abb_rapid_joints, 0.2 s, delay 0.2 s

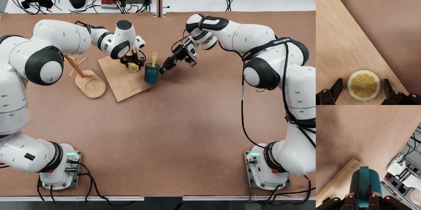R joints 28 54 0 -81 67 102 95, 471 1 101, -54 72 -43, -72 -14 68, 18. L joints -23 40 -10 -103 12 141 -32, 544 173 23, -1 0 -100, -16 -99 1, 76. Camera -93 14 1041, 35 1 -94, 0 -100 -1
T_ROB_R: MoveAbsJ [28.3,53.6,0.3,-81.0,67.0,102.1,94.6], vmax, fine, tool0;
T_ROB_R: g_MoveTo 18.4;
T_ROB_L: MoveAbsJ [-23.2,40.4,-10.4,-102.7,12.1,141.1,-31.7], vmax, fine, tool0;
T_ROB_L: g_MoveTo 75.9;

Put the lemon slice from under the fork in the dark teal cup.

T_ROB_R: g_MoveTo 0.0;
T_ROB_L: MoveAbsJ [-23.5,39.9,-10.2,-103.1,12.4,140.9,-31.9], vmax, fine, tool0;
T_ROB_L: g_MoveTo 39.7;
